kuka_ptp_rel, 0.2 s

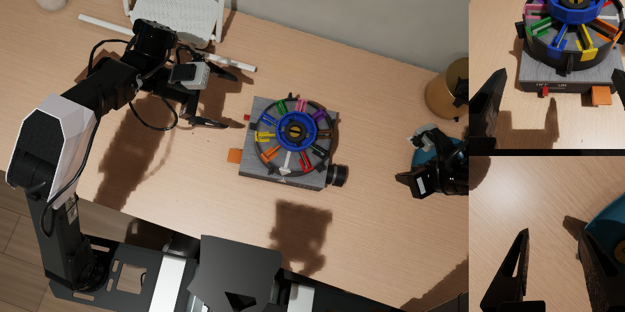R joints -6 104 -71 42 23 -41, 332 -303 66, 18 35 -92, 61 -77 -18, 42. L joints -13 112 -82 20 -59 56, 373 96 160, 5 -91 -41, -100 -4 -2, 94. Camera 99 21 929, 22 5 -98, 21 -98 0

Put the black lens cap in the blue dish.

R: PTP_REL {A1 0.76, A2 -0.45, A3 1.54, A4 -0.96, A5 3.50, A6 -6.74}
R: GRIP(42.4)
L: GRIP(93.8)
